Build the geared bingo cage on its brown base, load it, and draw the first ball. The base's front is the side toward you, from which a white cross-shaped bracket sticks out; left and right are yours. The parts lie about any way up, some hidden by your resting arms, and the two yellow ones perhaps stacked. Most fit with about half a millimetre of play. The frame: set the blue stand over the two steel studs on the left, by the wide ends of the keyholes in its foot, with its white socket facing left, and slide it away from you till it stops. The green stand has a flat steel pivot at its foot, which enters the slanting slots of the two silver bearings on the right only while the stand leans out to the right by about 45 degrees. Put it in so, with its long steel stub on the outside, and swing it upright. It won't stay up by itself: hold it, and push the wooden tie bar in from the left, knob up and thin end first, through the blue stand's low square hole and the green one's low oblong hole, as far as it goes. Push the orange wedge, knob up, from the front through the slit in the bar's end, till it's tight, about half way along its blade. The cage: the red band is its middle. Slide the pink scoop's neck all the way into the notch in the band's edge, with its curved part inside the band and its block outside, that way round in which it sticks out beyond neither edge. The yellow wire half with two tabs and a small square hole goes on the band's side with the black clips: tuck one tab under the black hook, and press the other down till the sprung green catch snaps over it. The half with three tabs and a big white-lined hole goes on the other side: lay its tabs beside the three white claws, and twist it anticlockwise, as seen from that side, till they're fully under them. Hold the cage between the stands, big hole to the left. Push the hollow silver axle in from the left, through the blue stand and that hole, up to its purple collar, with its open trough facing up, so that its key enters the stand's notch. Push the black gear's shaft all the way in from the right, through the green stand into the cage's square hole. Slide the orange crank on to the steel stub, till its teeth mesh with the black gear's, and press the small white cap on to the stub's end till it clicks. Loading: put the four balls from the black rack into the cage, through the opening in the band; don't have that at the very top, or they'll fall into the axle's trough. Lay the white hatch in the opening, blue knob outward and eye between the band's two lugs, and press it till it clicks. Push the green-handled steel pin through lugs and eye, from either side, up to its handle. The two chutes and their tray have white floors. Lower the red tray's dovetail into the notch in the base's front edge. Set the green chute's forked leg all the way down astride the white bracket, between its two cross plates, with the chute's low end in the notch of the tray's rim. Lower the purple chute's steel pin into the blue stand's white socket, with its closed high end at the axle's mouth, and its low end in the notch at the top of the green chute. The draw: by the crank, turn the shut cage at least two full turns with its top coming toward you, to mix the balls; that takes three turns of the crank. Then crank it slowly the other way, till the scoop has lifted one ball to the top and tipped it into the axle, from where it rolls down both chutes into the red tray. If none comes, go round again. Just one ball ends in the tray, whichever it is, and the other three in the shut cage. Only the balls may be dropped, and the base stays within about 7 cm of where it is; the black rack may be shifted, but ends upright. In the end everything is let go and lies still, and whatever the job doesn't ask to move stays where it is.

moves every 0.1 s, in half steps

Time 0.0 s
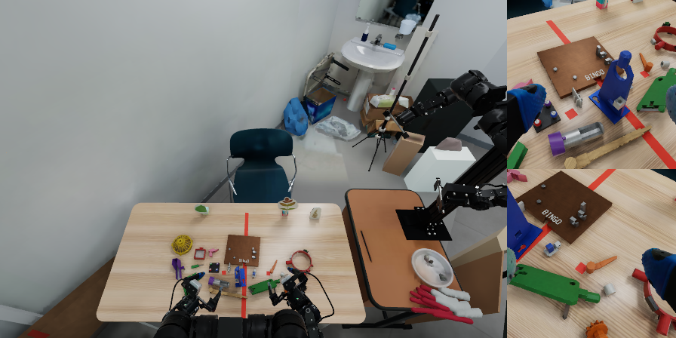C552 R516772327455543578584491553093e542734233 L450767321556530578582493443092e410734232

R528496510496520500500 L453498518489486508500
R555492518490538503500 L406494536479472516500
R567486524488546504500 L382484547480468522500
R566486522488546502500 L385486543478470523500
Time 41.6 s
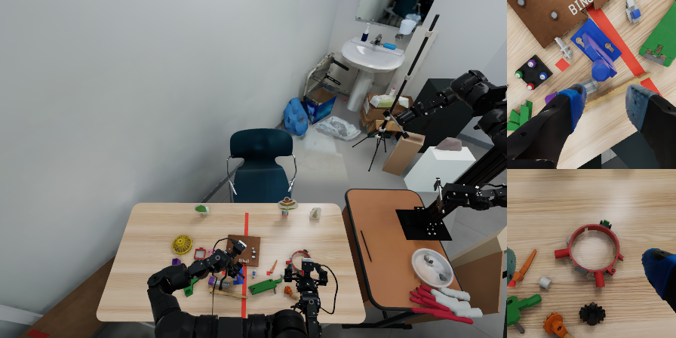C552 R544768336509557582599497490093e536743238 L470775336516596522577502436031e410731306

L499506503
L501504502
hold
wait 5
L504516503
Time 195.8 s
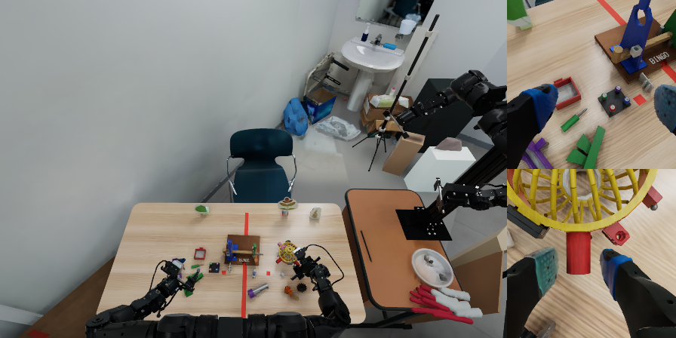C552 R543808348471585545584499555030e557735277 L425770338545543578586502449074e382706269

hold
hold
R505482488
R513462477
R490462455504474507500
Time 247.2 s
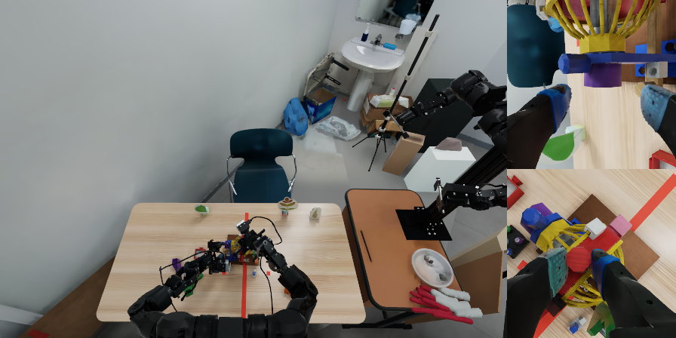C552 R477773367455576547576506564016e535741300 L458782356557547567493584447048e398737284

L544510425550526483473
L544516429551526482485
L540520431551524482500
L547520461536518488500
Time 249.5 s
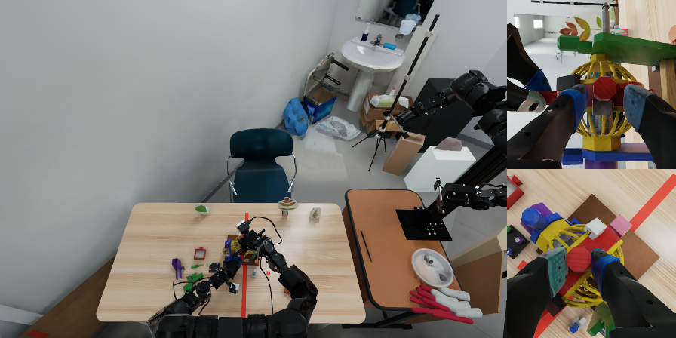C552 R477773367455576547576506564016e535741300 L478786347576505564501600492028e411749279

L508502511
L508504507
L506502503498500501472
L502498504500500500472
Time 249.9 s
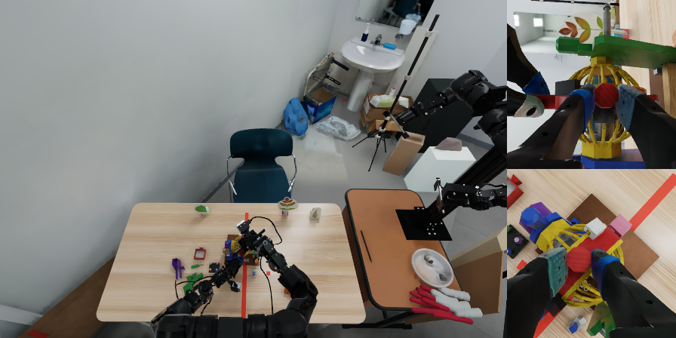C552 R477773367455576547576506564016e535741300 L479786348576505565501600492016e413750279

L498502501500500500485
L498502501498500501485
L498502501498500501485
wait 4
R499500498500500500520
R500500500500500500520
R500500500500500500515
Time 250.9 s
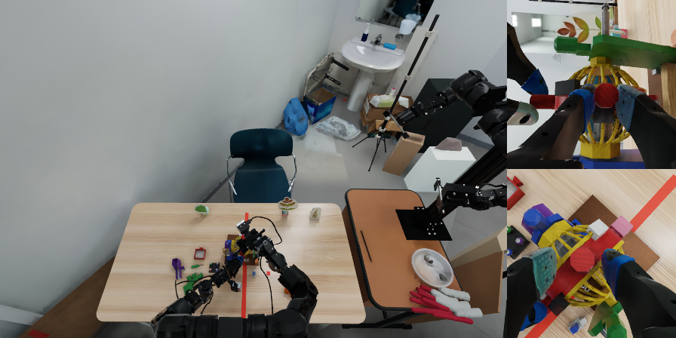C552 R477772367454575547576506565033e535741300 L479786348576505565501600491016e413750279

R503502501
hold
hold
R518482486
R532462474499502498500
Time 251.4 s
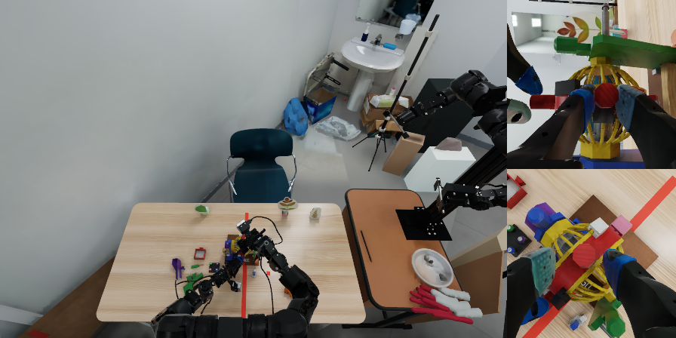C552 R479769366454575547576505565034e537740298 L479786348576505565501600491016e413750279

R563484456488518504495
R583518438476532510495
R598546428468538512500
R597550431467540515500
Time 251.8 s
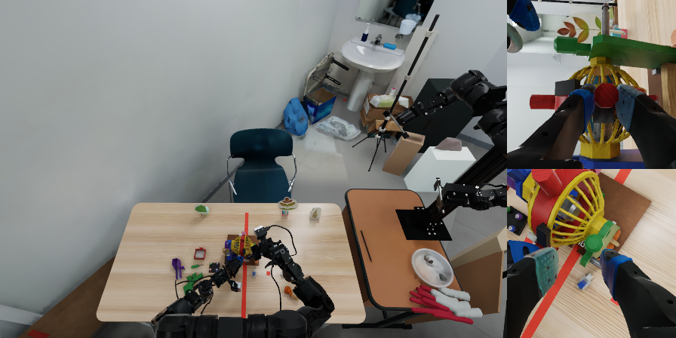C552 R495772355458579545587521545030e548740287 L479786348576505565501600491016e413750279

R595550432467542515500
R596550433466542513500
R595550432466542513500
R597552431469542514500e519488420
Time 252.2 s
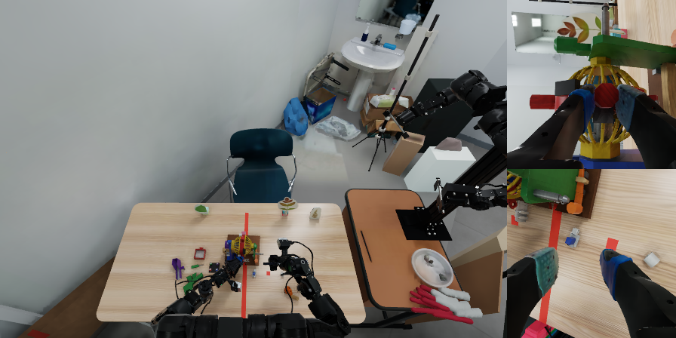C552 R514781342461583539592538511030e556737271 L479786348576505565501600491016e413750279

R597552431469542514500e507492424
R596554429465542516500
R599554430465542514500
R600552429465542514500
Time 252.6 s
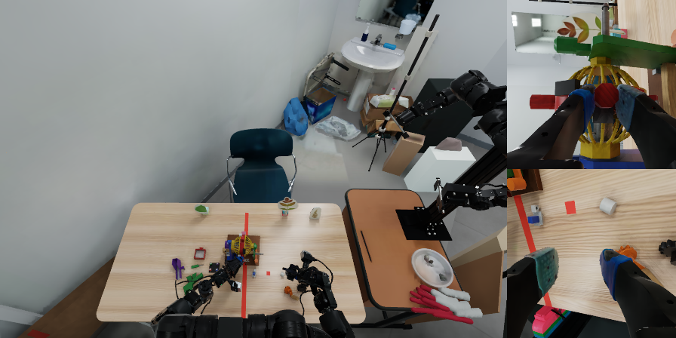C552 R533790330461586533584548475030e557735259 L479786348576505565501600491016e413750279

R599550427465542514500e481512460
R599552427465542514500e476522472
R562562451477532512500
R533572469483520507500
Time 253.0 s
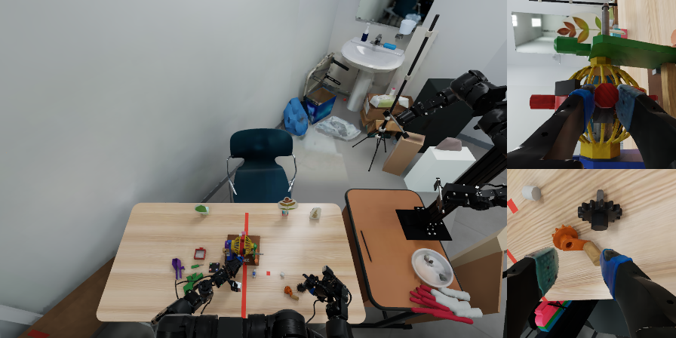C552 R549801319461588526571547447030e554738255 L479786348576505565501600491016e413750279

R507548487491508505500
R504520495e474528507
R503504501e472526503
R498502501
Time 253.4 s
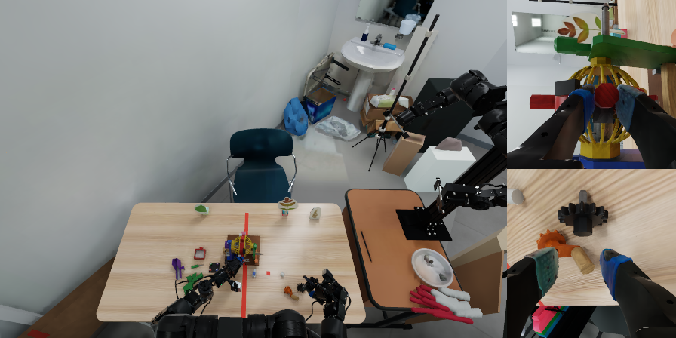C552 R549806318460588525569547445030e550742257 L479786348576505565501600491016e413750279

hold
hold
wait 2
R494514501
R489526506
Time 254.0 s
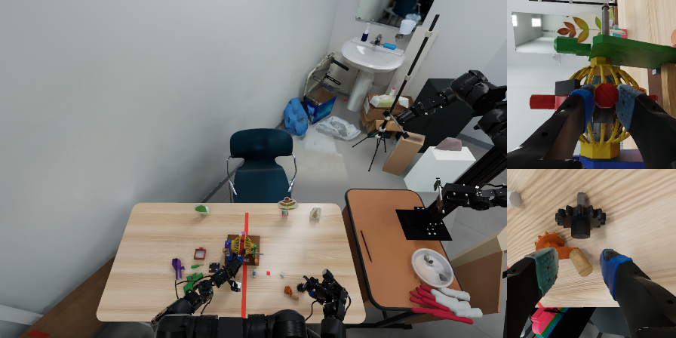C552 R549807318460588524569547444030e549743257 L479786348576505565501600491016e413750279

R488528507500502500500
R491516505
R493512504e483514507
R496514505e484514508
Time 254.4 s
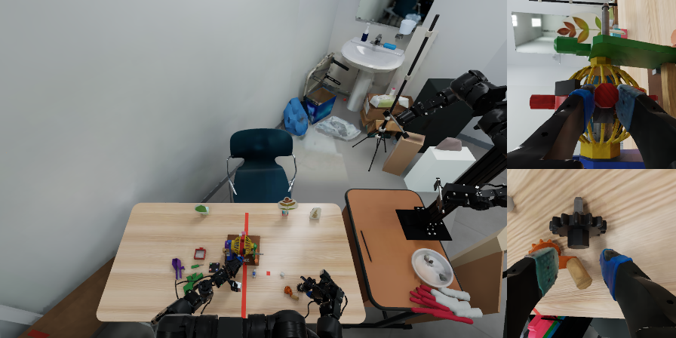C552 R547811319460588524569546444030e547745259 L479786348576505565501600491016e413750279

R492514506
R496514505
R493514504
R494514501
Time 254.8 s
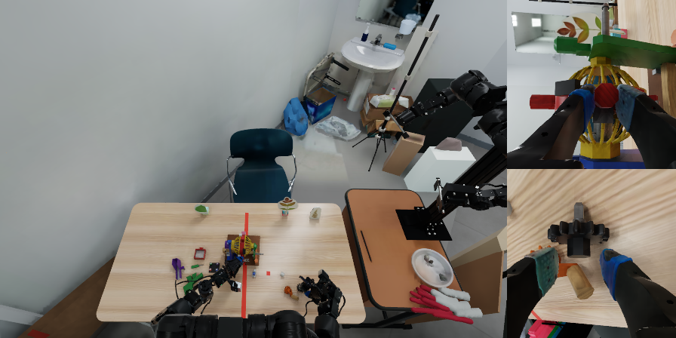C552 R546813320460588525568547444030e545747260 L479786348576505565501600491016e413750279

R496508502499500498470
R498504501501500497470
R501502502501500497484
R499502498500500500484
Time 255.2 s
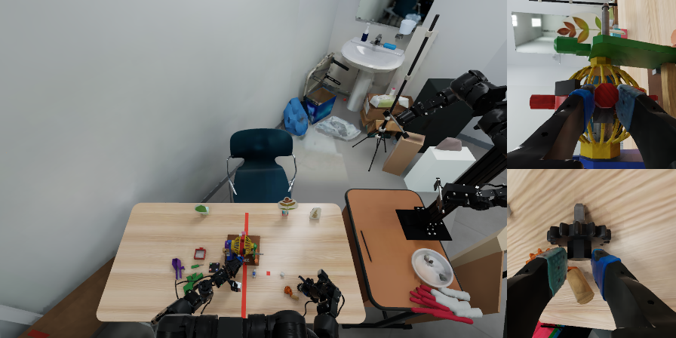C552 R546814320461588525569547444017e545747260 L479786348576505565501600491016e413750279

R499502498500500500484
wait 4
R500476500
R502452499
R491446514518484483490
R482452530537468467490
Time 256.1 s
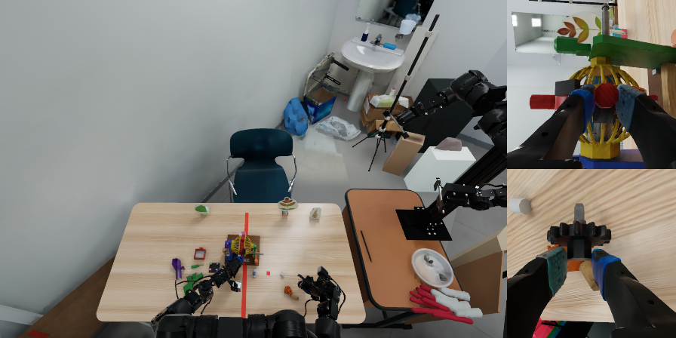C552 R545806323467589531576545452017e546745256 L479786348576505565501600491016e413750279

R469468535544460463490
R466480534544458463490
R463486533544458463490
R463486533543460461490
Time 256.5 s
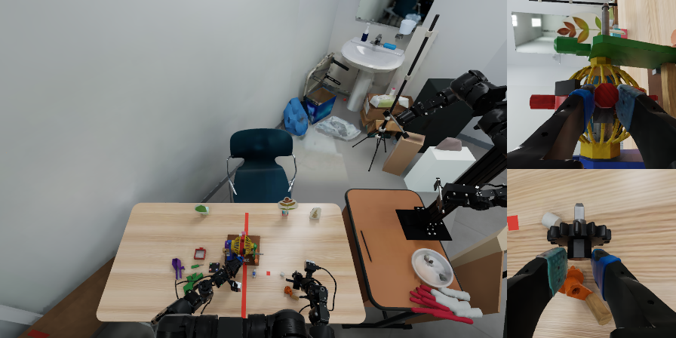C552 R540801331480583552595529490017e544745251 L479786348576505565501600491016e413750279

R464486530541460462490
R465486532542460464490
R466486534544460463490
R465488532542460464490
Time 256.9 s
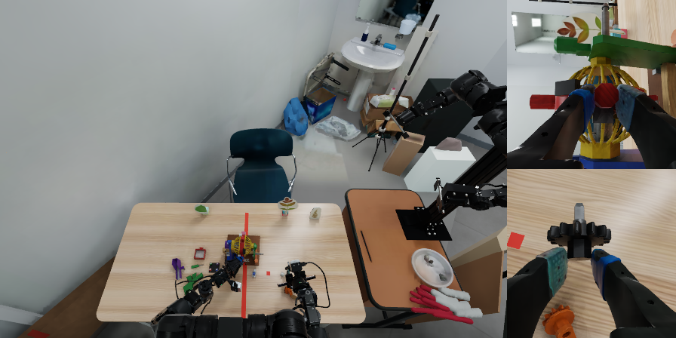C552 R532797339484567572597498523016e543745249 L479786348576505565501600491016e413750279

R466490529541460462490
R469492532540462461490
R472488537543462461490
R476486540545462461490
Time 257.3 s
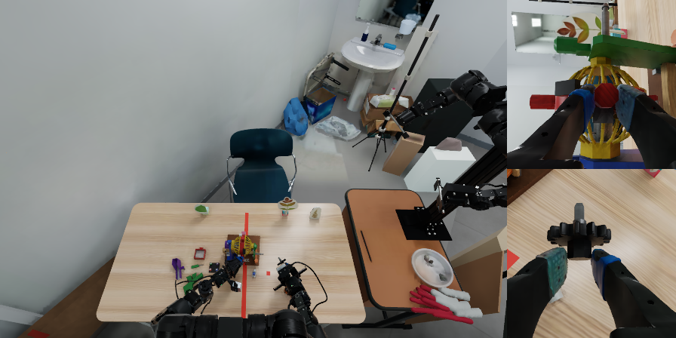C552 R524794345477548585582463544016e544746253 L479786348576505565501600491016e413750279

R476488540543462461490
R476486540545462461490
R477486542545464461490
R478488539544464459490
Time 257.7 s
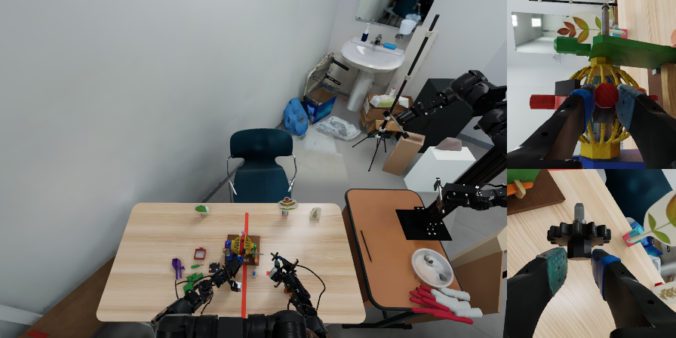C552 R517791352462527588553428545016e544747261 L479786348576505565501600491016e413750279

R477486542545464461490
R475486543545464461490
R475486543545464461490
R477486542545464461490
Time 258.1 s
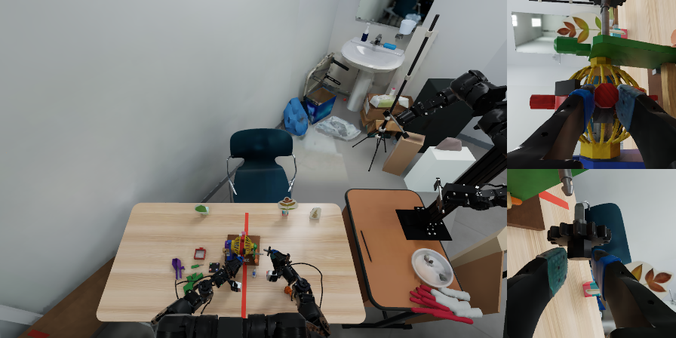C552 R510789358443513581518406528016e542749273 L479786348576505565501600491016e413750279

R470488538536472470490
R463490533526480477490
R474494518516490487490
R492496511507498496490
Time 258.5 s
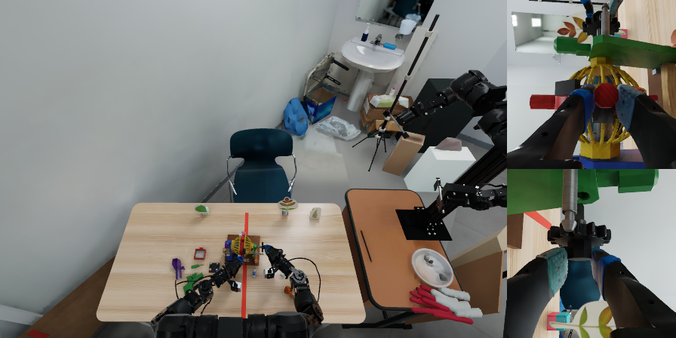C552 R503788362434508575502401513016e538749282 L479786348576505565501600491016e413750279

R504498507
R504496507
R503494505e492506497
R503496505e491506496
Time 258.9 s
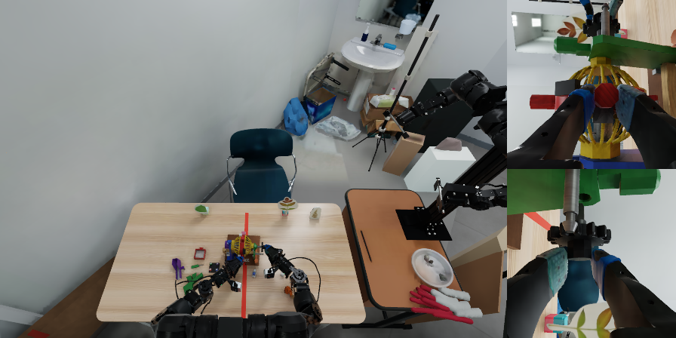C552 R503787363433508574501401512016e537749282 L479786348576505565501600491016e413750279

R507496505
hold
R503502501
hold
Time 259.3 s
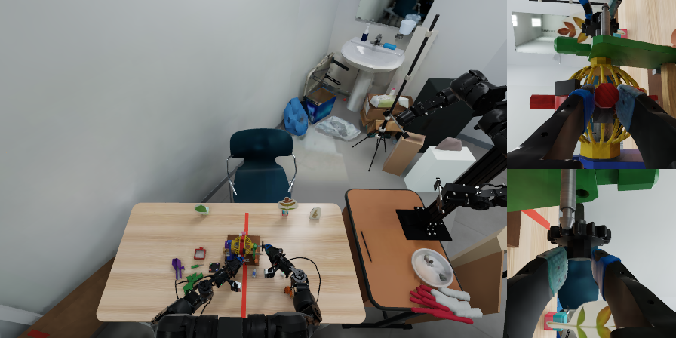C552 R503787363434508575502401512016e537749282 L479786348576505565501600491016e413750279

hold
hold
hold
hold
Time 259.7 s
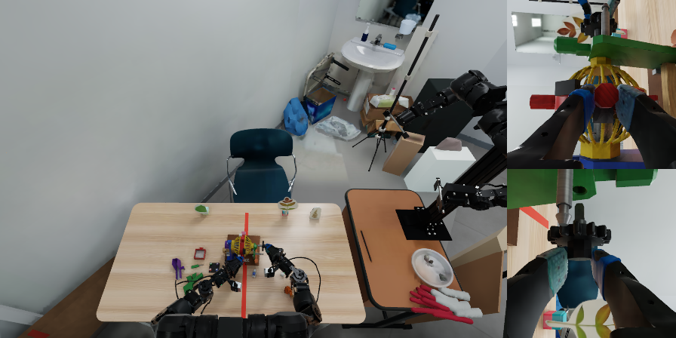C552 R503787363434508575502401512016e537749282 L479786348576505565501600491016e413750279

R495502496
R491504496498498501490
R488504495
R490500498
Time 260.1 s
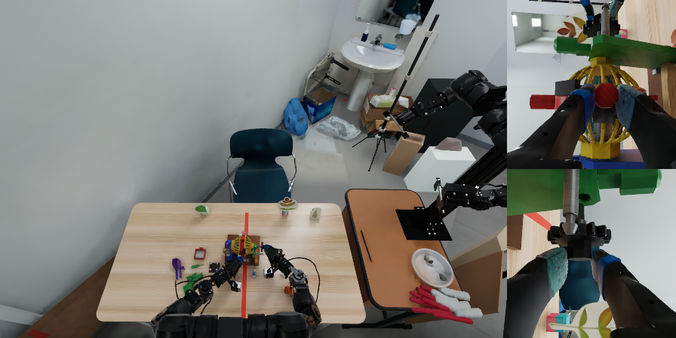C552 R502788363434508574502401513016e536750282 L479786348576505565501600491016e413750279

R495500498
hold
hold
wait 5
R498498501499498503490
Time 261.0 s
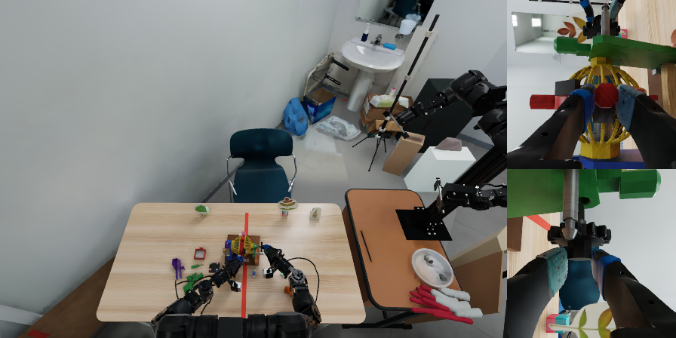C552 R502788362434508574502401513016e536750282 L479786348576505565501600491016e413750279

R497494504
R498494505
R501492506
R503492505
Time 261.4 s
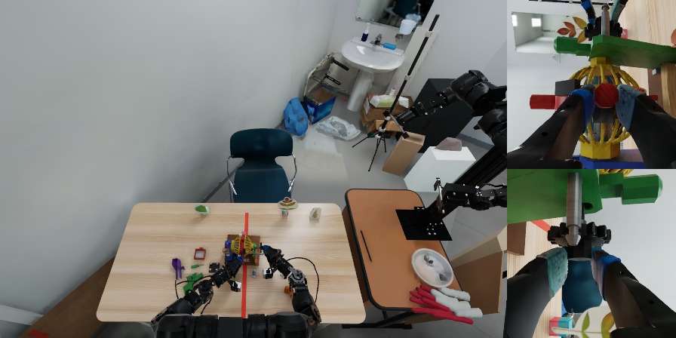C552 R501788362433509574503401514016e536750282 L479786348576505565501600491016e413750279

R503492505
R502494504
R502494504
R503494505
R502496504
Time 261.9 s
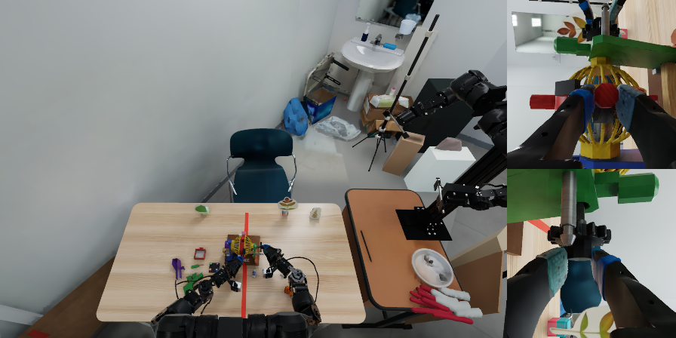C552 R501787363433508574503401514016e536750282 L479786348576505565501600491016e413750279

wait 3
L498498501
L496498500
L496498500
L496498500
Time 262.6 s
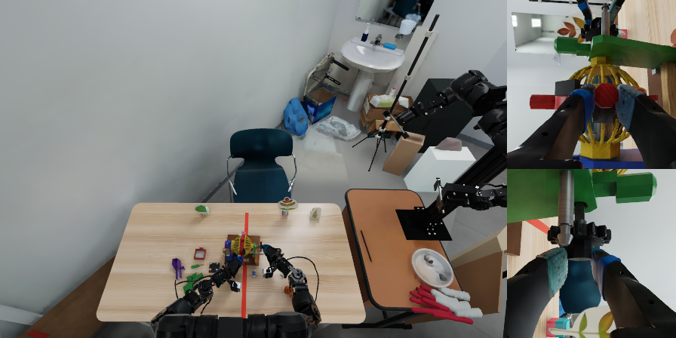C552 R501787363433508574503401514016e536750282 L479786348576506564501600491016e413750279

hold
hold
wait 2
L499496503
L498496505
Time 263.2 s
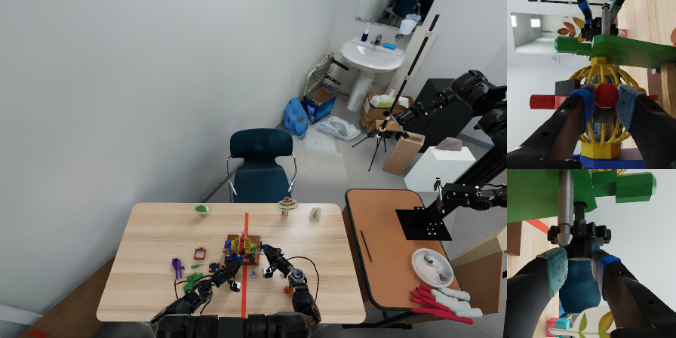C552 R501787363433508574503401514016e536750282 L479786348576506564501600490016e413750279

L498496505
L498496505502498499490
L498498505
L499498503
L499496503
L501496502
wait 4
R497502499502502499490
R495504498
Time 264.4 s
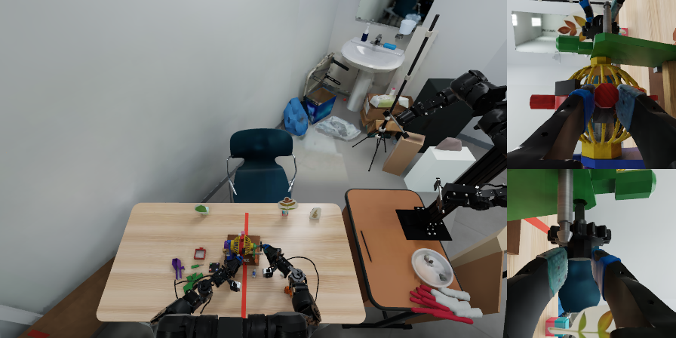C552 R501787363433508574503401513016e536750282 L479786348576505565501600491016e413750279

R494506497
R491506496
R489506497
R489506497
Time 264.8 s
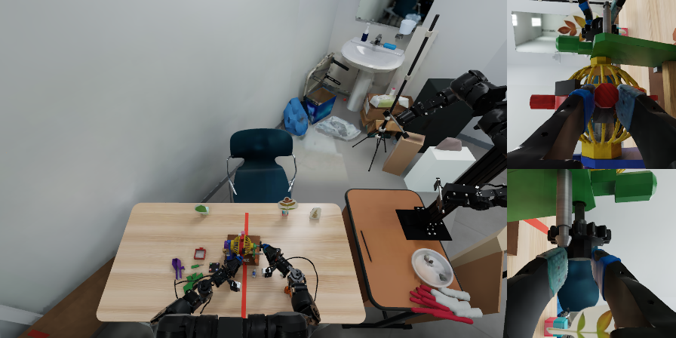C552 R500787363434507575503401513016e536750282 L479786348576505565501600491016e413750279

R485504497
R483504498
R485504497
R485504497
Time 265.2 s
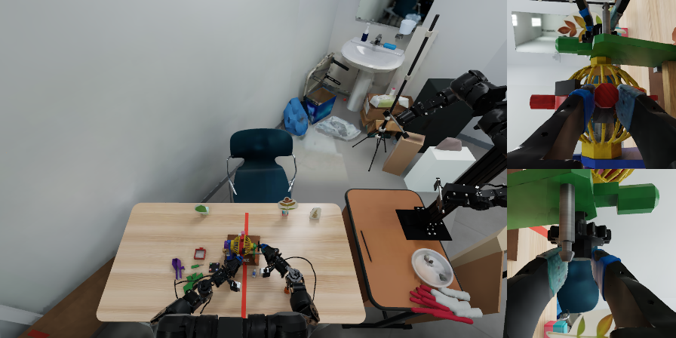C552 R498787363434507575503401512016e535750282 L479786348576505565501600491016e413750279

R483504498e485508492
R485502497e485510492
R489504497
R487504498
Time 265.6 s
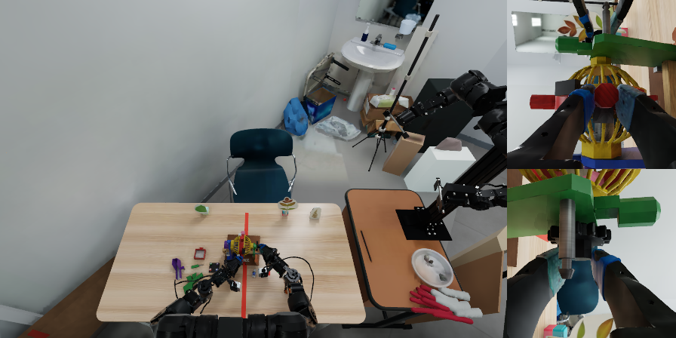C552 R496787363433507574503401512016e533751282 L479786348576505565501600491016e413750279

R489504497
R492504497
R495504496
R496504497
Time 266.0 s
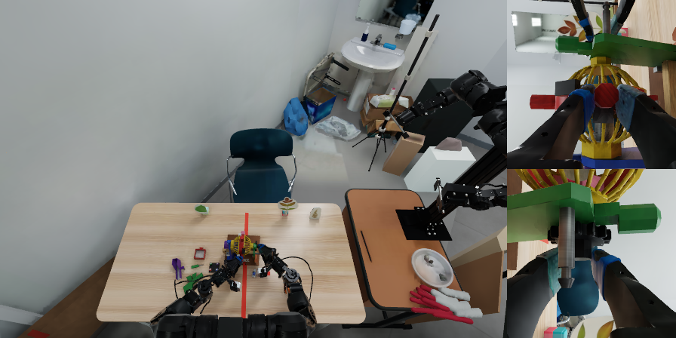C552 R495787363433507574503401512016e533751281 L479786348576505565501600491016e413750279

R496504497
R496504497
R498504496
R498502496
R498502496
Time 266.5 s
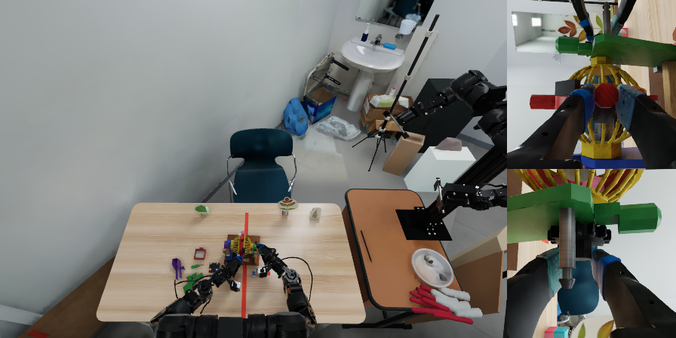C552 R495787363434507575503401512016e533752281 L479786348576505565501600491016e413750279

hold
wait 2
R499502498500500500514
R500502500500500500512
R500500500500500500509
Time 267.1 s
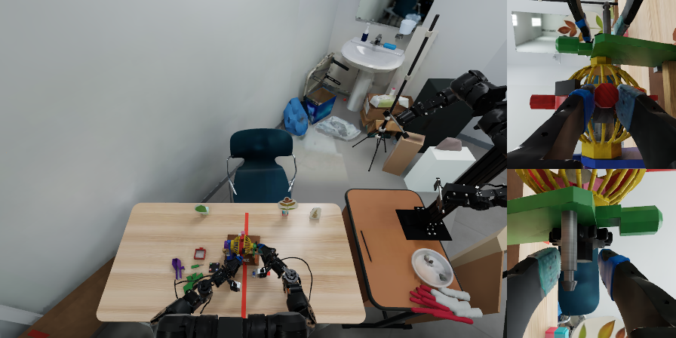C552 R495787363434507575503401512027e532752281 L479786348576505565501600491016e413750279

hold
hold
hold
L499500503500500500514
L497500504500498500508
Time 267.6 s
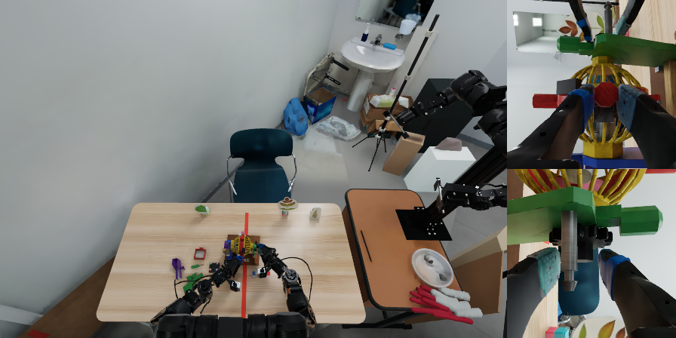C552 R495787363434507575503401512027e532752281 L478785349576504565501600492021e413750279

L496500502500498500505
L503510492
L503510492
L503510492
L503512492
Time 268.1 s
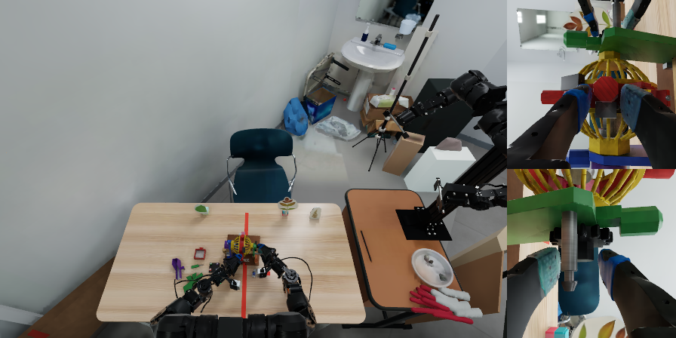C552 R495787363434507575503401512027e532752281 L478784349575503566502600493023e413750279

L503510494
L500508496
L501506497
L503504496
L503502496
hold
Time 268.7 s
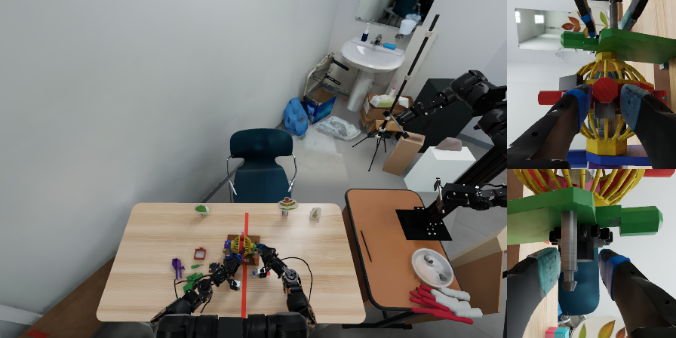C552 R495787363434507575503401512027e533752281 L478785349575504566502600492023e413750279

hold
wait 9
R518498479
R539496459498502501500
R555508441469516501500
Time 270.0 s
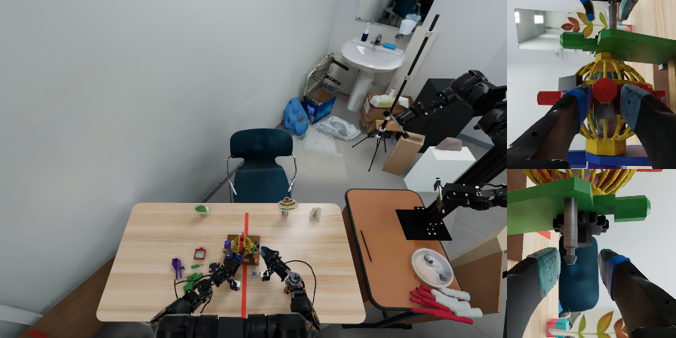C552 R500788358436511576503402517027e536751275 L478785349575504566502600492023e413750279

R555514437443528503500
R542508439438532506500
R536506445438532506500
R536506449437532504500 L481500485
